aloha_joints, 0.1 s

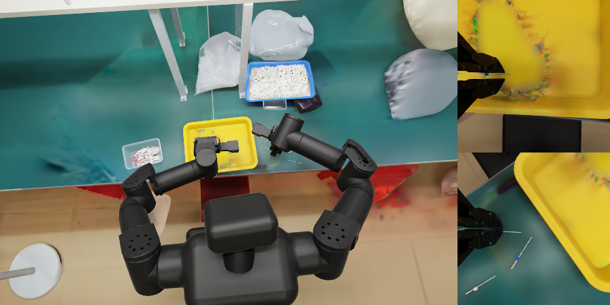R joints -56 -42 72 -100 -37 84 24, 423 -222 14, 1 0 -100, 85 -53 1, 5. L joints -48 24 -80 -99 -36 75 -82, 398 79 16, 0 0 -100, -100 -5 0, 13. Camera 56 14 1231, 30 -2 -96, -7 -100 -1
[-0.846, 0.414, -1.395, -1.734, -0.625, 1.303, -1.428, 0.12, -0.984, -0.733, 1.265, -1.749, -0.647, 1.470, 0.425, 0.05]

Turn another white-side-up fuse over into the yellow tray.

[-0.845, 0.414, -1.395, -1.734, -0.637, 1.303, -1.437, 0.13, -0.981, -0.737, 1.268, -1.752, -0.649, 1.468, 0.429, 0.02]
